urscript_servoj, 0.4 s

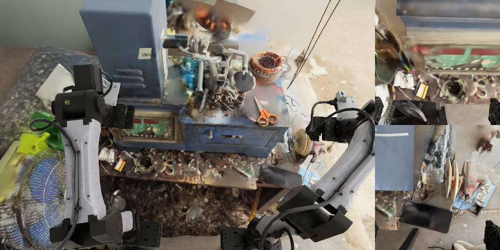R joints -42 90 110 -88 -19 -37, 278 -380 298, 48 2 -88, -2 -100 -3, 94. L joints 12 77 98 -83 6 10, 279 254 301, 48 0 -88, 1 -100 0, 94. Camera -94 25 873, 54 1 -84, 6 -100 2
servoj([-0.7289, 1.5788, 1.9187, -1.5315, -0.3336, -0.6459]) # right
rq_move(0) # right
servoj([0.2062, 1.3419, 1.7157, -1.4480, 0.0990, 0.1673]) # left
rq_move(0) # left

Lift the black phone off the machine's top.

servoj([-0.7672, 1.5460, 1.8046, -1.5235, -0.3621, -0.8376]) # right
servoj([0.2318, 1.2458, 1.5240, -1.3363, 0.1517, 0.2349]) # left
rq_move(16) # left
